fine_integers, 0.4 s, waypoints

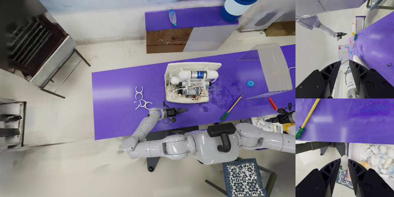R 43 -623 268, 0 27 -96, 1 -96 -27, 19. L 220 26 305, 0 -100 0, 1 0 -100, 34. Camera 116 353 1381, 22 -3 -98, -14 -99 0
4322,-62286,26784,-28633,-187,-25,1944,22043,2650,30453,80,22168,-22180,3356

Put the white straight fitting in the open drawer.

-1050,-71854,23824,-31676,77,-19,0,21980,2604,30417,57,22180,-22190,3394
